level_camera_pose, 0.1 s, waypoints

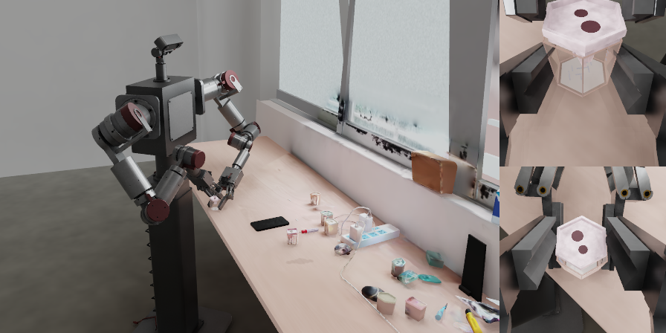R -149 804 1842, 32 74 59, 89 -1 -46, 38. L -149 852 1839, -41 53 -74, -87 0 49, 39. Camera 869, 0 34 94, 100 0 0
R463701710532574559589499454038 L463713710459553426413500549039

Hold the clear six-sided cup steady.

R463702710532574559588499453023 L463713710458553426413500549034
